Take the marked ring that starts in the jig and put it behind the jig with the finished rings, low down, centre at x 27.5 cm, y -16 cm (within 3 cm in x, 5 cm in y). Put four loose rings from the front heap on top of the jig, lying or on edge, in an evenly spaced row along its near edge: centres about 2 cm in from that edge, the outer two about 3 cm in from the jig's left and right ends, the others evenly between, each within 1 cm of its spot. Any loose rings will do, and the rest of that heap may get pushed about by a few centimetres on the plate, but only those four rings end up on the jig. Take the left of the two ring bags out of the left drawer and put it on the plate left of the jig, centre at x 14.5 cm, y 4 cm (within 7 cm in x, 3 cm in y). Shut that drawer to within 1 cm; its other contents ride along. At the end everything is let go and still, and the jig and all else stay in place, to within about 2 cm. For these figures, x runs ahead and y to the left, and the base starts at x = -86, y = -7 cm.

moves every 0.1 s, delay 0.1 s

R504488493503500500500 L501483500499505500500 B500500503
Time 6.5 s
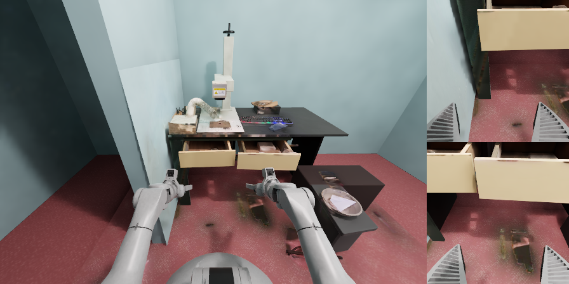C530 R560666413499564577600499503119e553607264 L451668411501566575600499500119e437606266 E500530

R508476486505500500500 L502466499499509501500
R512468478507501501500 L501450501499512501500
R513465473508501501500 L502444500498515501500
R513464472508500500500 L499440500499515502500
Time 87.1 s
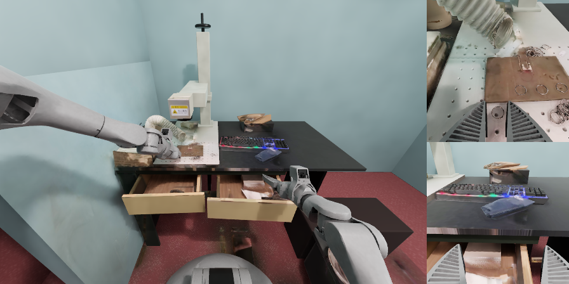C530 R574627389501541591600500499119e556606231 L448626428504569572600499495018e413506315 E500530

L500502500500500500491
hold
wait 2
L500491500500500500505
L500480500
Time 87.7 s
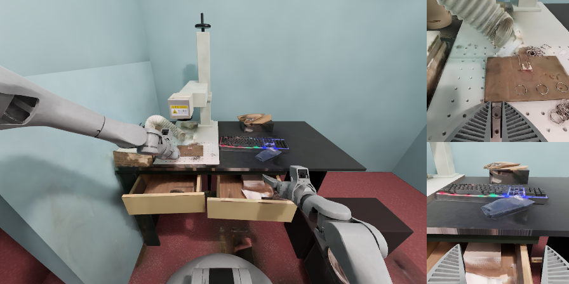C530 R574627389501541591600500499119e556606231 L448626428504569572600499495014e412505314 E500530

L499483501
L499493502
hold
hold
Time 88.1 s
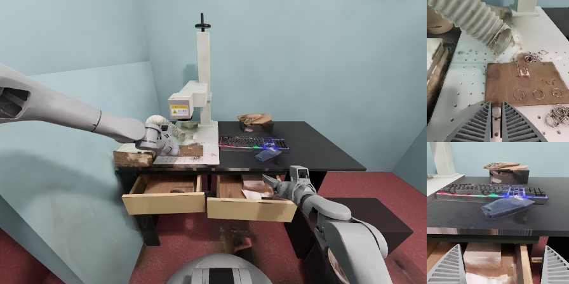C530 R574627389501541591600500499119e556606231 L448621428504569572600499495014e412503314 E500530

hold
L501499506
L503498512
L505499513
L504500512
L504500511
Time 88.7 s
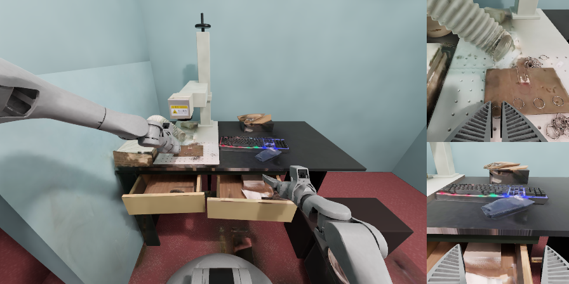C530 R574627389501541591600500499119e556606231 L449620433504569572600499496014e415503315 E500530

L504500509
L503504507
L502507506
L502508505
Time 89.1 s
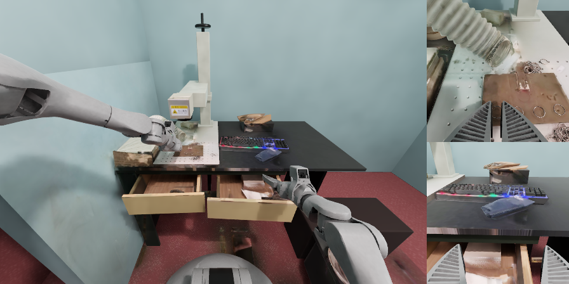C530 R574627389501541591600500499119e556606231 L449621436504569572600499496014e417504317 E500530

L503507504
L502507502500500501507
L501507501
L501505501
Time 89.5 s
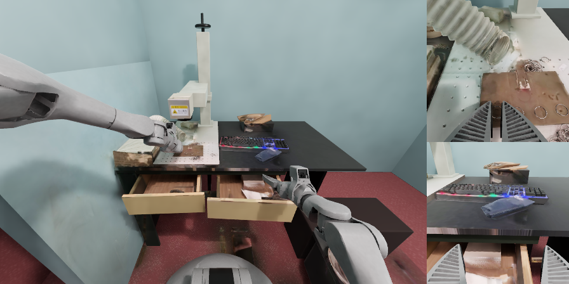C530 R574627389501541591600500499119e556606231 L450623437503569572600500496014e419506318 E500530

L500503501500500500514
L500501501500500500512
L500500501500500500507
hold
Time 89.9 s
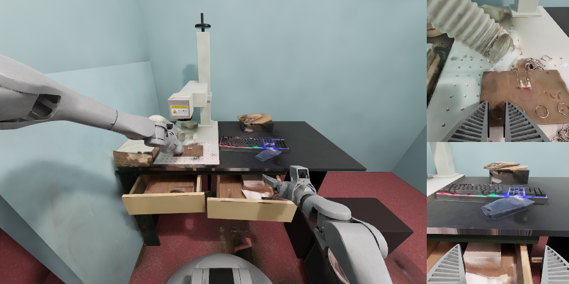C530 R574627389501541591600500499119e556606231 L450624437503569572600500496024e419506318 E500530

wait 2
L501492498
L500484496
L499487498e490495494
L498495500e493500497
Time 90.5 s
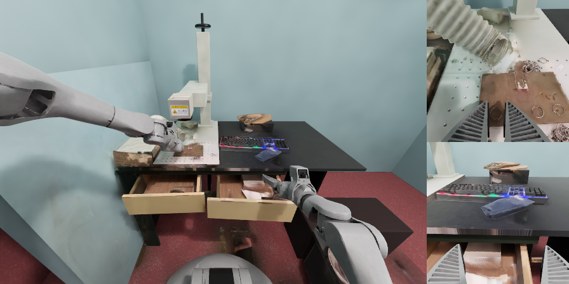C530 R574627389501541591600500499119e556606231 L451619436503569572600500495024e418504317 E500530

L497503498
L499503498
L499502499
L498502500
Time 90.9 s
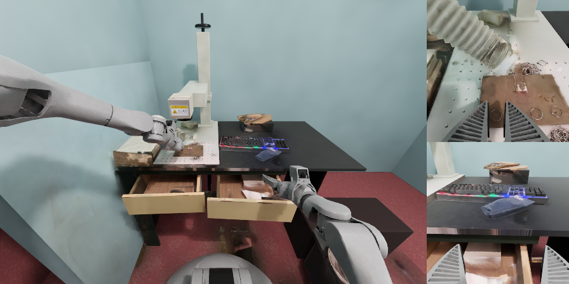C530 R574627389501541591600500499119e556606231 L451619436503569572600500496024e417504317 E500530

L499502500
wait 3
L498499494
L497498489498500500500
L498494488
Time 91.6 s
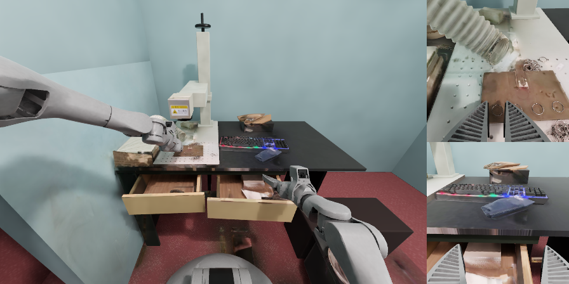C530 R574627389501541591600500499119e556606231 L450620433503571571600500495024e415503315 E500530

L498494487498499500500
L498495487498498500500
L499495491
L497497490498499499525
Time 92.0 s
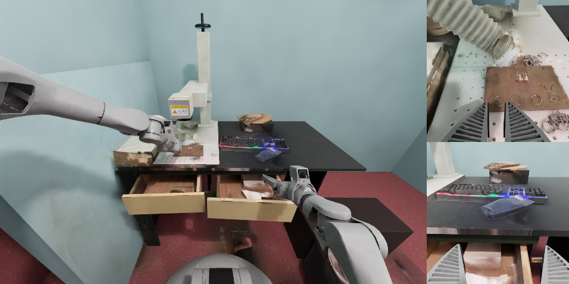C530 R574627389501541591600500499119e556606231 L449618429502572570600501497024e413501313 E500530

L495498488497499499525
L495498487496499500514
L495498487497499500500
L495498487497499499500e488499492
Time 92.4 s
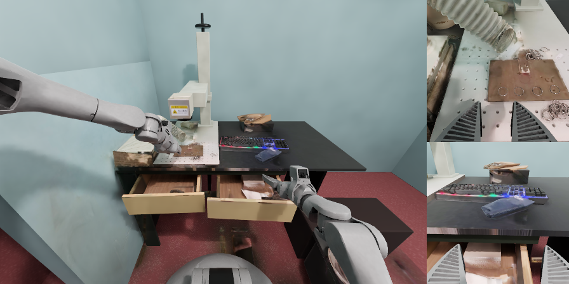C530 R574627389501541591600500499119e556606231 L447618423501575566600501498048e410499311 E500530

L494498487497499499500e488499491
L494498487497499500500
L496498490
L496499491497500499500
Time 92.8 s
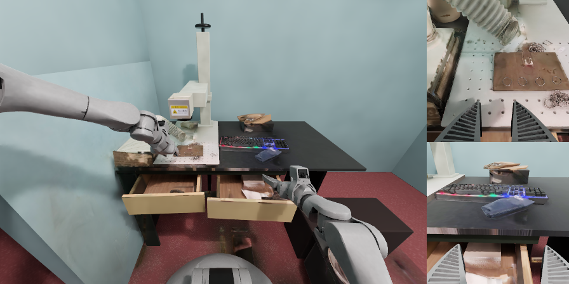C530 R574627389501541591600500499119e556606231 L444617418500577564600501499048e407498308 E500530

L493501489496500499500
L492500489497499500500
L493499489497499500500
L493500488496499499500
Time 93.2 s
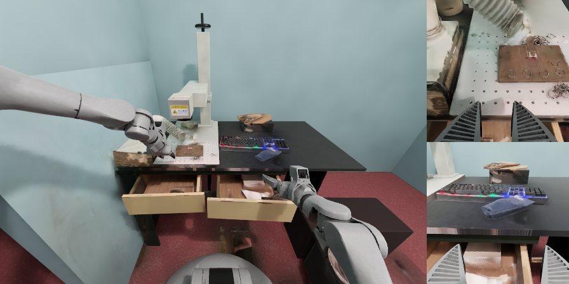C530 R574627389501541591600500499119e556606231 L441618414500580560600501499048e404497305 E500530

L492500488497499499500
L493500488497499499500
L495500491
L495501492497500500500
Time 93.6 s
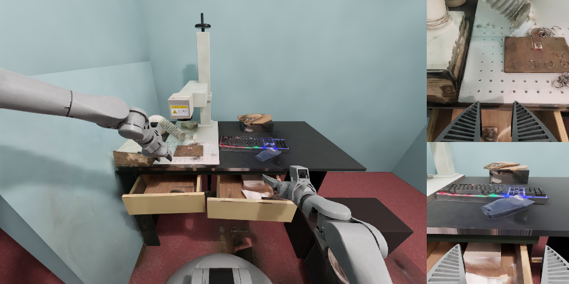C530 R574627389501541591600500499119e556606231 L438618409500583557600500501048e402496303 E500530

L494504490496500500500
L493504490496499499500e494503497
L493505489496499499500e494504497
L493507488495499500500
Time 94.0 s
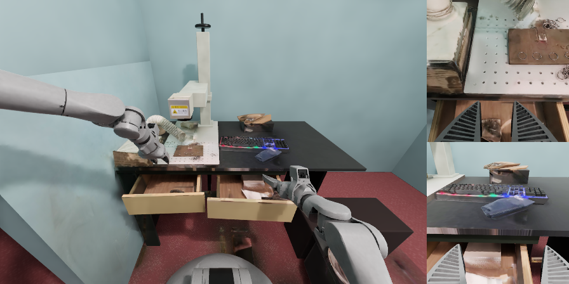C530 R574627389501541591600500499119e556606231 L435620405500585552600500501048e401496302 E500530

L493506488495499500500
L492505489496499500500
L495503493497499499500
L497506495497499499500
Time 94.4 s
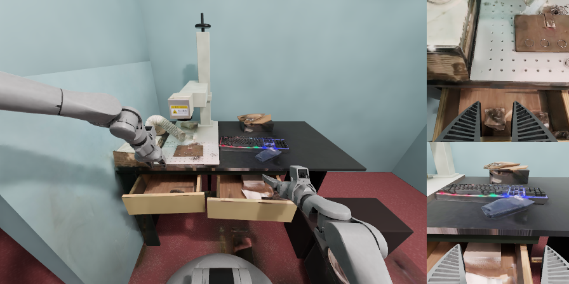C530 R574627389501541591600500499119e556606231 L432623400499588547600501502048e400496301 E500530

L498510495497499499500
L498514494496498499500
L498515493496498499500
L498514494497499500500e500508504
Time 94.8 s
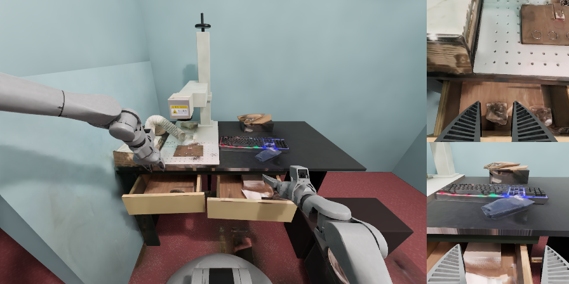C530 R574627389501541591600500499119e556606231 L430627398498590543600500504048e401497302 E500530

L498514493496499500500
L497515493496499499500
L499510496
L501510498498499499500
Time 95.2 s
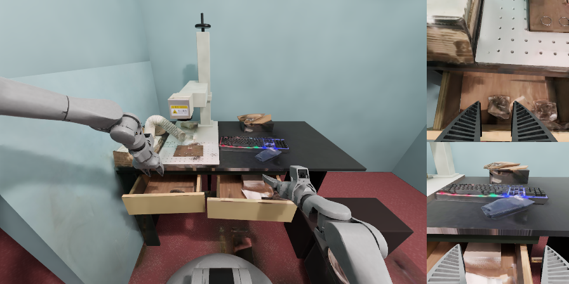C530 R574627389501541591600500499119e556606231 L429632396498592539600500505048e402500304 E500530

L501513498497499500500
L502515498497499500500
L503515499497499499500
L503515499497499499500
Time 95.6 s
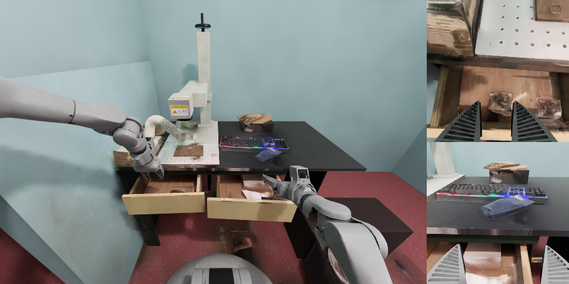C530 R574627389501541591600500499119e556606231 L429637395497593536600500507048e404502307 E500530

L503516499497499499500
L504516499497499499500
L503512499e502510506
L503512498498499499500e501510505
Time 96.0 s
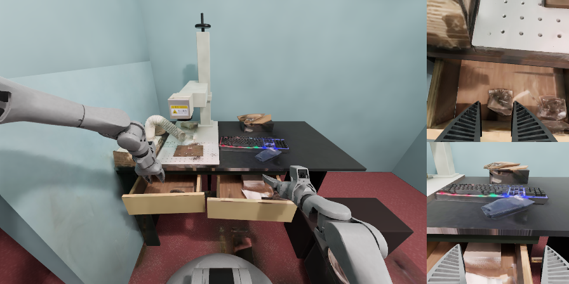C530 R574627389501541591600500499119e556606231 L430642395498594533600500508048e406505310 E500530

L500515497497498500500
L501516498497499500500
L502515498497499499500
L503515498497499499500
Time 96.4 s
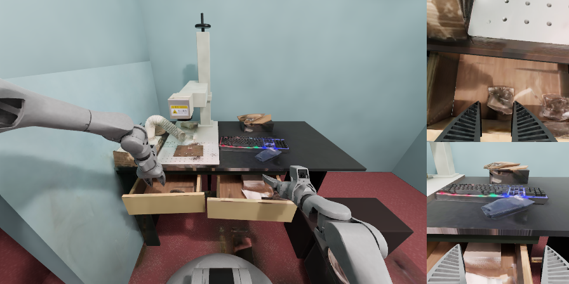C530 R574627389501541591600500499119e556606231 L428648394497596529600500510048e408508313 E500530

L503515499497499499500
L504510499
L504507494
L504506490
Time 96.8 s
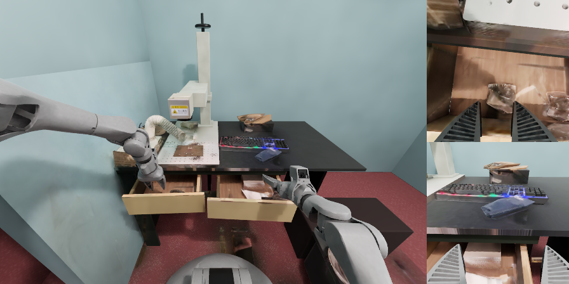C530 R574627389501541591600500499119e556606231 L429653393497596527599500510048e410511314 E500530

L501506491499499500500
L500502490
L501500488e487501492
L501499490e487501492
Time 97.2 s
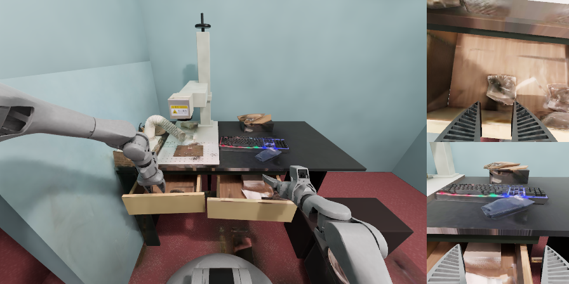C530 R574627389501541591600500499119e556606231 L429654388496597526599501511048e407511313 E500530

L500501488
L501501485
L501501488
L501502496498500499529
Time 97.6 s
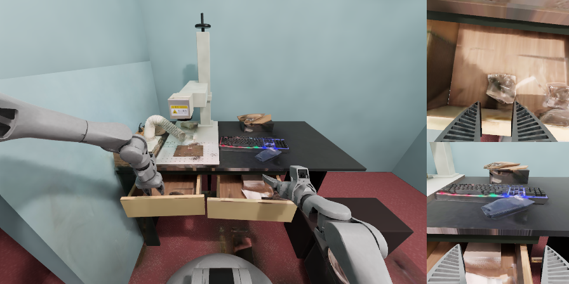C530 R574627389501541591600500499119e556606231 L429654384497597526599501511048e404511311 E500530

L500503501497500498529
L501505505496500498516
L503507508495500498500
L504507509495500498500
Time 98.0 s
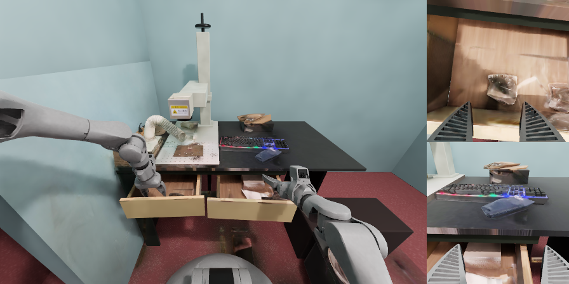C530 R574627389501541591600500499119e556606231 L428656386499598520599499511076e408513314 E500530

L503507508495500498500
L503506507496500498500
L503506506497501498500
L504505506497501498500
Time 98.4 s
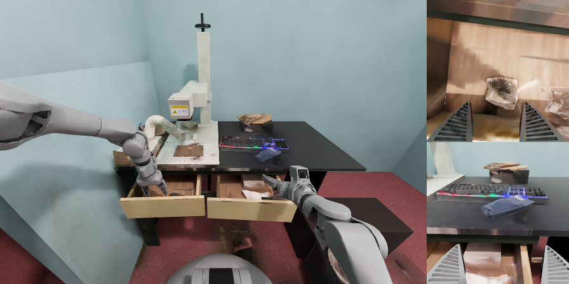C530 R574627389501541591600500499119e556606231 L428658388501599515599498511076e414515318 E500530

L503503504
L503504502
L504505501
L503505502
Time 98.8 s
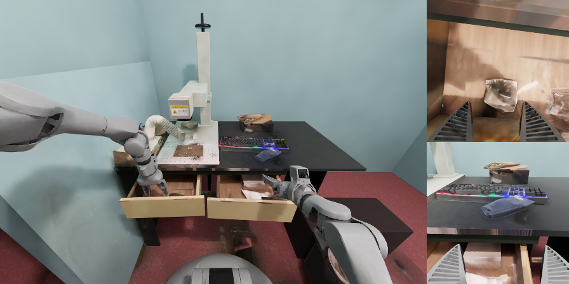C530 R574627389501541591600500499119e556606231 L428660389501599514599497511076e417518319 E500530

L503504503
L503504503
L503504502499500499500
L502505502
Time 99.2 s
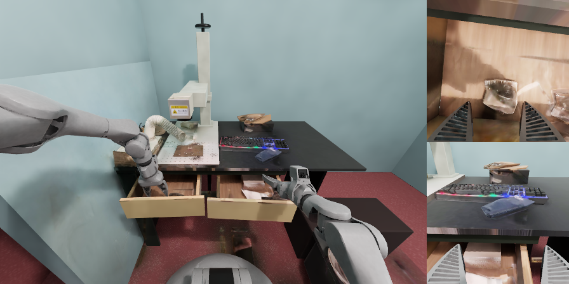C530 R574627389501541591600500499119e556606231 L428662390501599513599497511076e418519320 E500530

L503505502
L503505502
L503504502
L503504502
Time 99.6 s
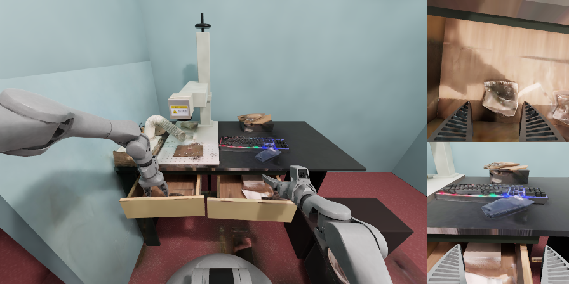C530 R574627389501541591600500499119e556606231 L429664390502599513599497511076e420521321 E500530

L503505502
L502504501
L502501501
L503500502
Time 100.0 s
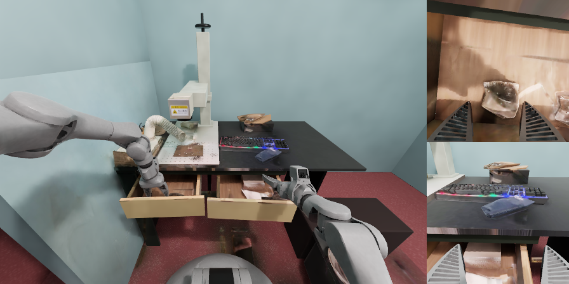C530 R574627389501541591600500499119e556606231 L428665390502599513599497511076e421522322 E500530

L503500502
L503500501
L503499501
L502499501
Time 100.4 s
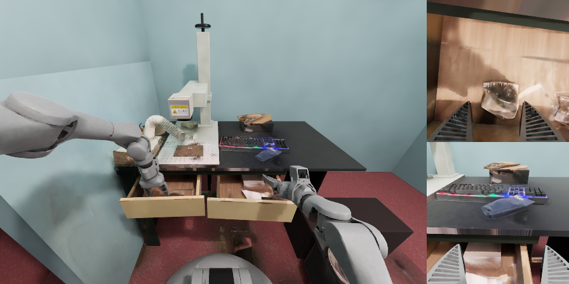C530 R574627389501541591600500499119e556606231 L429665390502599513599497511076e421523322 E500530

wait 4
L501502501
L502504501
L502505500
L501505500
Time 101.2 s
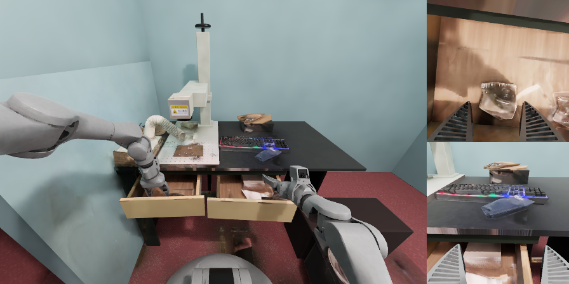C530 R574627389501541591600500499119e556606231 L430666391502599513599497511076e422523322 E500530

L501505502
L501505502
L501506501
L501505501
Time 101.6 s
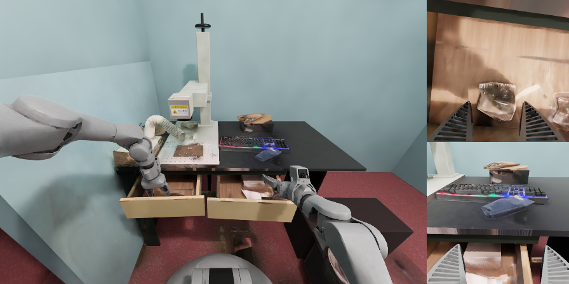C530 R574627389501541591600500499119e556606231 L430667391502599513599496511076e423524322 E500530

L500505502
L500505502
L500506501
L500505501
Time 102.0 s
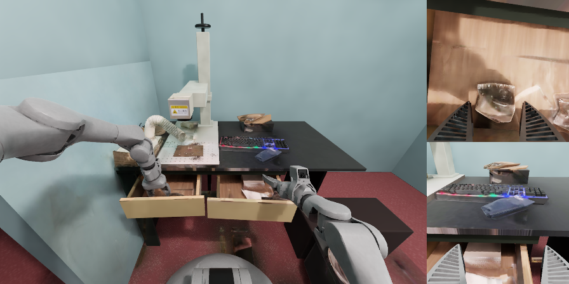C530 R574627389501541591600500499119e556606231 L431669391502599512599496511076e424526323 E500530

L499505501
L499506501
L499507501
L499505501
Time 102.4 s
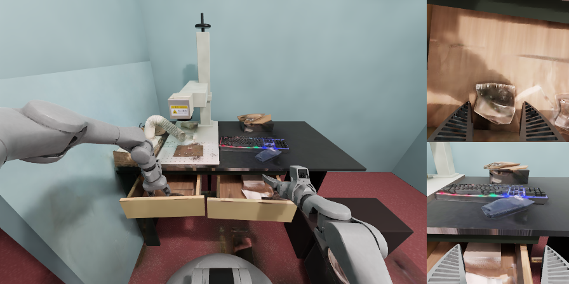C530 R574627389501541591600500499119e556606231 L431671391502599512599496511076e424527323 E500530

L498505501
L498506502
L499506501
L499505501
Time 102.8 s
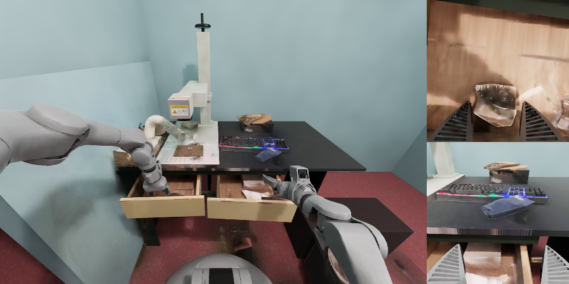C530 R574627389501541591600500499119e556606231 L431672391502599512599496511076e425528323 E500530

L499505501
L499504501
L499504501
L498503501
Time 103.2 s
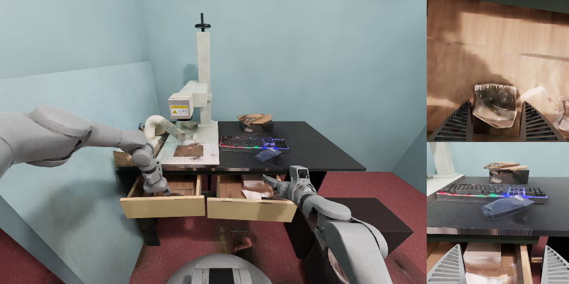C530 R574627389501541591600500499119e556606231 L431673391502599513599496511076e426529323 E500530

L498503501
L498503501
L499503500
L499503500
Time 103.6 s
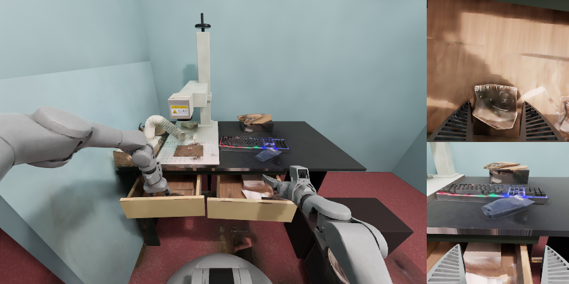C530 R574627389501541591600500499119e556606231 L431674391502599513599496511076e426530324 E500530

L499504501
L499504501
L498503500
L498503500
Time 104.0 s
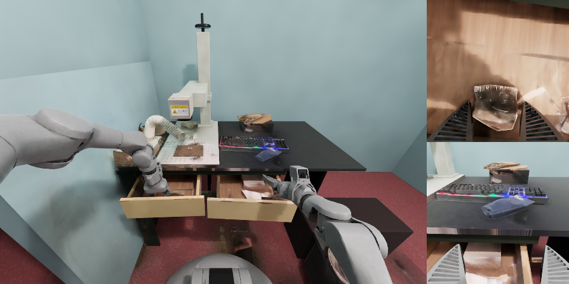C530 R574627389501541591600500499119e556606231 L431675391502599513599496511076e426530324 E500530

L500500500
hold
hold
hold
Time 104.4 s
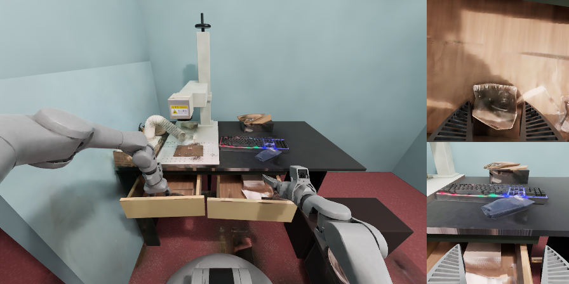C530 R574627389501541591600500499119e556606231 L431675391502599513599496511076e426530324 E500530

hold
L499500501500500500467
L500500501500500500467
L501501501500500499483
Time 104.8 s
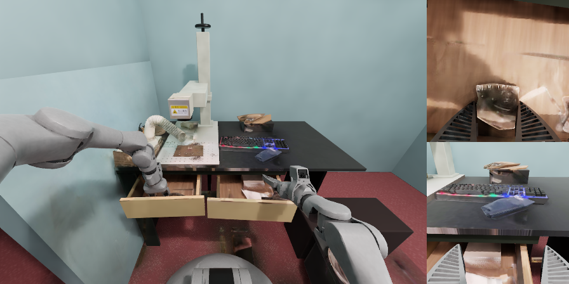C530 R574627389501541591600500499119e556606231 L431675391502599513599497511061e426530324 E500530

L500501500500500500483
L499501499500500500483
hold
hold
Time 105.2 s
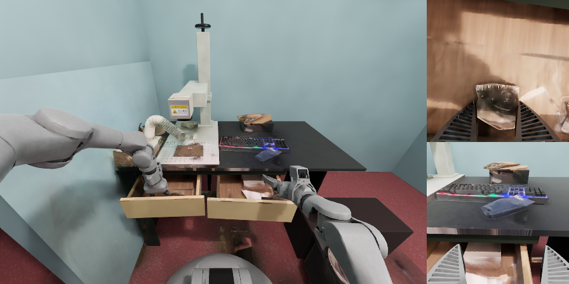C530 R574627389501541591600500499119e556606231 L431675391503599513599496511061e425529323 E500530

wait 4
L500484500
L500468500
L499451502502500500490
L499443503504501501490
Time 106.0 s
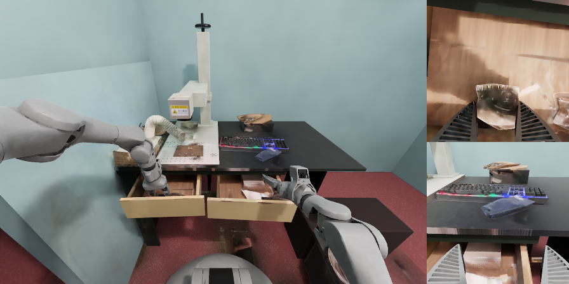C530 R574627389501541591600500499119e556606231 L431664390502599513599496510061e420522321 E500530

L499439505505501501490
L499438505505500500490e469468477
L498438505505500500490e470473475
L497442501504500501490
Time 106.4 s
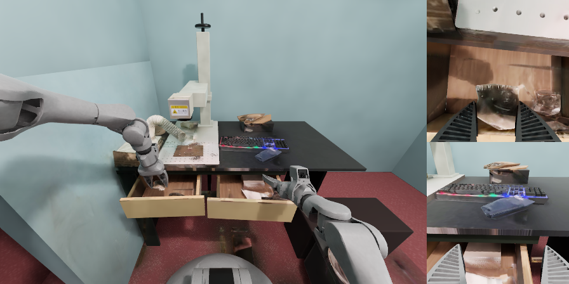C530 R574627389501541591600500499119e556606231 L431640391501598519600497509061e410507313 E500530

L499441506505501501490
L500440513507502501490
L500446520509502502490
L500453525511503502490
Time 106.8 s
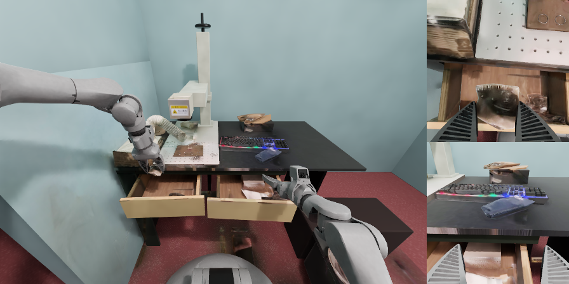C530 R574627389501541591600500499119e556606231 L431618395499596527600499506061e404498306 E500530

L499473517508502501490e492495490
L500490506
hold
hold
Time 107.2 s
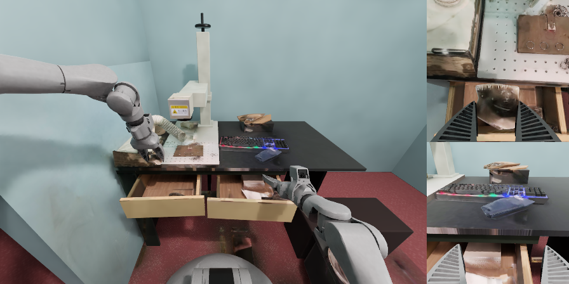C530 R574627389501541591600500499119e556606231 L431611399499594534600499504061e402496303 E500530

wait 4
L500501507
L500501513500499501490
L500502514
L502503513500499500490
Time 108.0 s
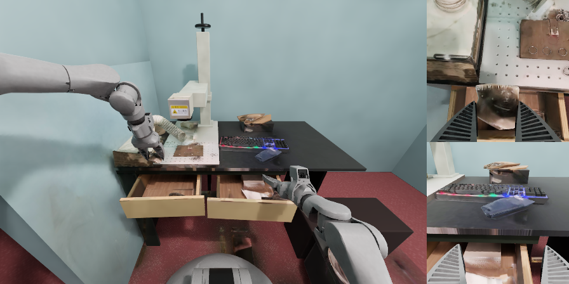C530 R574627389501541591600500499119e556606231 L430611404498594535600500506061e404496305 E500530

L502503513
L502502508
L501502508500499500490
L501502511
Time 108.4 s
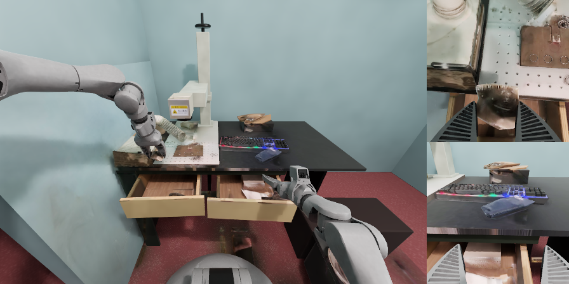C530 R574627389501541591600500499119e556606231 L430612408497594535600501507061e408497309 E500530

L502503514
L502503513500499500490
L501503513
L502503514
